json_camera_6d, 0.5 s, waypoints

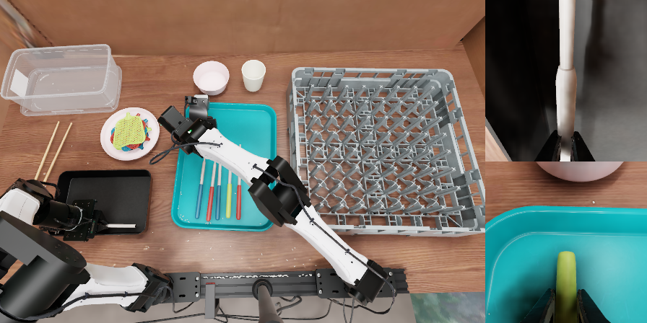R -123 -129 867, 8 -41 91, 100 2 -7, 13. L -384 176 741, 25 36 90, 2 -93 37, 8. Camera 793, -1 -33 -94
{"right": {"position": [-0.123, -0.129, 0.867], "rotation": [-0.009, -0.914, -0.406, 0.997, 0.022, -0.073], "gripper": 0.013}, "left": {"position": [-0.384, 0.176, 0.741], "rotation": [-0.967, 0.077, 0.242, 0.019, -0.928, 0.372], "gripper": 0.008}}

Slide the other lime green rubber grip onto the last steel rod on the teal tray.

{"right": {"position": [-0.089, -0.126, 0.796], "rotation": [-0.146, -0.831, -0.537, 0.988, -0.098, -0.116], "gripper": 0.000}, "left": {"position": [-0.348, 0.108, 0.699], "rotation": [-0.975, -0.027, 0.221, 0.091, -0.954, 0.284], "gripper": 0.000}}
